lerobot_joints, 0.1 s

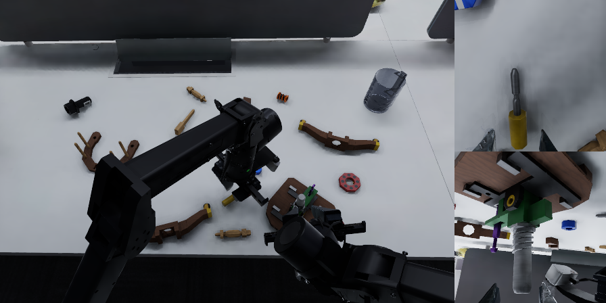R joints 60 67 36 -24 44 -141, 245 -134 114, 77 -1 -63, -6 99 -9, 30. L joints -44 137 122 -80 -2 10, 325 5 36, -7 9 -99, -80 -61 0, 30. Camera 4 4 707, 54 2 -84, -1 -100 -3
{"right_j1.pos": 60.4, "right_j2.pos": 67.1, "right_j3.pos": 35.6, "right_j4.pos": -24.1, "right_j5.pos": 43.9, "right_j6.pos": -141.3, "right_grip.pos": 34, "left_j1.pos": -44.3, "left_j2.pos": 136.7, "left_j3.pos": 122.0, "left_j4.pos": -80.4, "left_j5.pos": -2.4, "left_j6.pos": 9.6, "left_grip.pos": 35}

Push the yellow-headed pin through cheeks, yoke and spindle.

{"right_j1.pos": 60.4, "right_j2.pos": 67.1, "right_j3.pos": 35.6, "right_j4.pos": -24.1, "right_j5.pos": 43.9, "right_j6.pos": -141.3, "right_grip.pos": 35, "left_j1.pos": -44.1, "left_j2.pos": 136.4, "left_j3.pos": 119.5, "left_j4.pos": -78.7, "left_j5.pos": -2.6, "left_j6.pos": 9.2, "left_grip.pos": 36}
